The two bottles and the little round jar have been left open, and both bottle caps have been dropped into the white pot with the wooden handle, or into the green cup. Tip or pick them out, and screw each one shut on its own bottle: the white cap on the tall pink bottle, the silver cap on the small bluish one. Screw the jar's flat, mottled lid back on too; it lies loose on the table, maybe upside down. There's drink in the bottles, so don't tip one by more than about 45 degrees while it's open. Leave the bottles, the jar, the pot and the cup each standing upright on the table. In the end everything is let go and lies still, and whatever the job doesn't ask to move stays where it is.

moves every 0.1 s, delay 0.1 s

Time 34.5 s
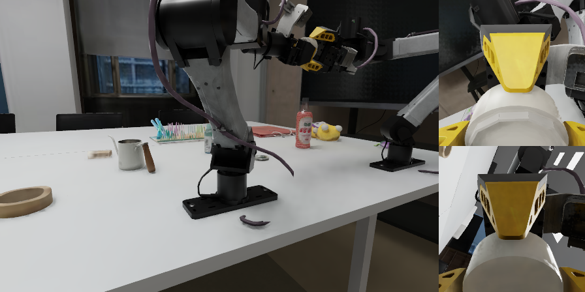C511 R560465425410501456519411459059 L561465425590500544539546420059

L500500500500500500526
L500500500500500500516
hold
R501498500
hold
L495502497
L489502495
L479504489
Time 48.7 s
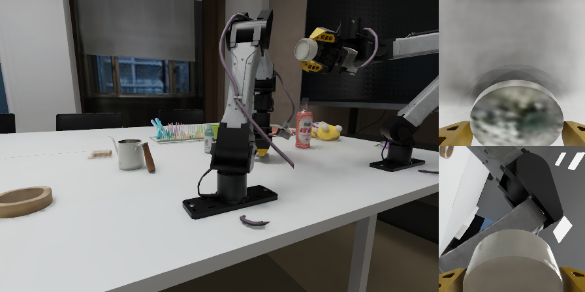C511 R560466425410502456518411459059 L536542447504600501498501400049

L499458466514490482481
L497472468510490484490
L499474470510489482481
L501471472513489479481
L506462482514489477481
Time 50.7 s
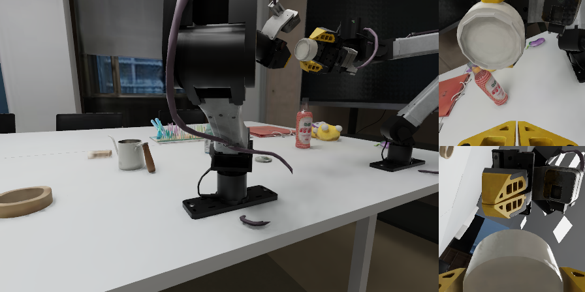C511 R560466425410502456518411459059 L546470415583514554543546423000

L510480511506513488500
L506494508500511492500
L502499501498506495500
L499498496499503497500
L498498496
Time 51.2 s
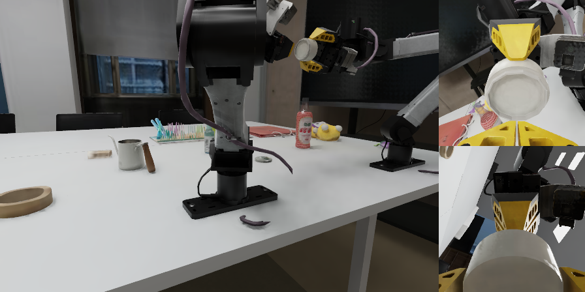C511 R560466425410502456518411459059 L550465419590501544538547420000

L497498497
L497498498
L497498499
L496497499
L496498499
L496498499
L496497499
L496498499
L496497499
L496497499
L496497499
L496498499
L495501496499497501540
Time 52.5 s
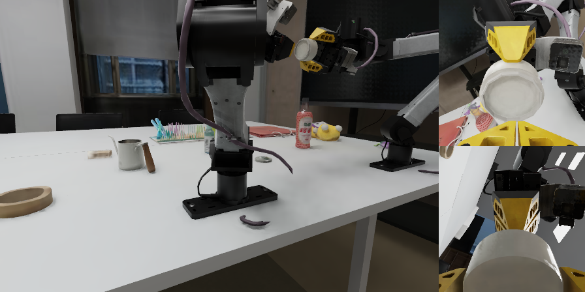C511 R560466425410502456518411459059 L550465419590501543538546420000

L495505491497495503540
L491512482495492507540
L488513475496489510540
L490503480502490509534
L489504492504490513514
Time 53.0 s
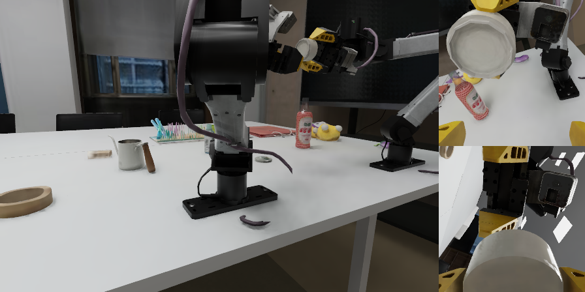C511 R560466425410502456518411459059 L547475413587516547541532414075

L489514500500490516500
L489522513499491518500
L491522524500493519500
L492519526499494517500
L492521523498496518500
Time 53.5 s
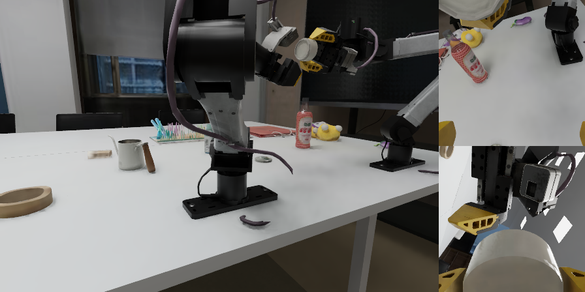C511 R560466425410502456518411459059 L544488416576540551543529414083

L492521521499497518500
L494515518501499516500
L493519516500500517500
L492522516499501519500
L493515513500501516500
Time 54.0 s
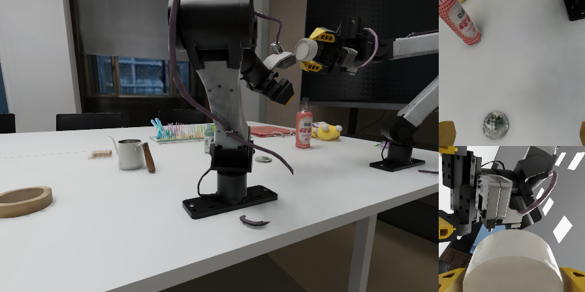C511 R560466425410502456518411459059 L542500422566559547540527412083

L492518512499502517500
L491521512498504519500
L493512510501504515500
L492514509500505516500
L491519507498506519500
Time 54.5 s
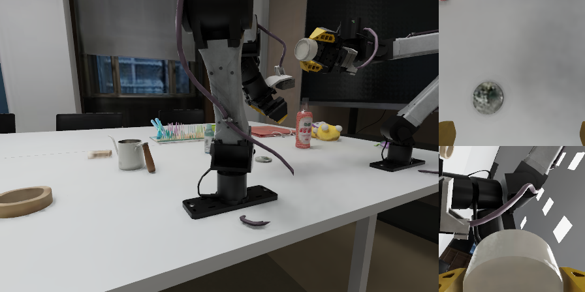C511 R560466425410502456518411459059 L539514426552577537532522408083

L489525507496508521500
L487527506495509522500
L489520515496511522500
L492515524496512522500
L497511535497513520500
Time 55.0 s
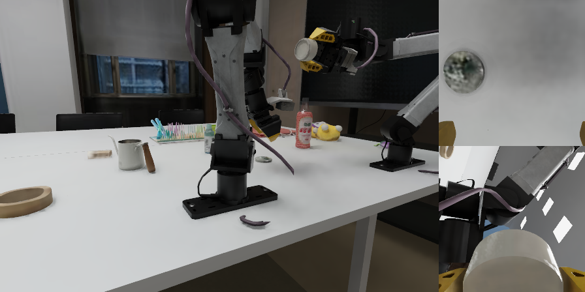C511 R560466425410502456518411459059 L536528427532593519519513403083

L500509541497513518500
L502505538498511515500
L502506535499511513500
L503507530500510511500
L503508526500509509500
